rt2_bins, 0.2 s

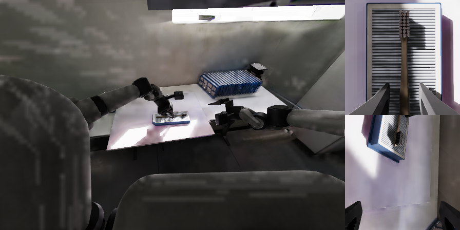R 481 -136 99, 56 67 -48, 53 15 84, 76. L 528 52 44, 2 -48 -88, -100 -7 1, 29. Base. Camera 59 53 498, 72 0 -70, -2 -100 -1

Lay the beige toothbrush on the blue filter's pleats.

0 128 128 128 128 128 128 40 128 128 128 128 127 128 171 128 128 128
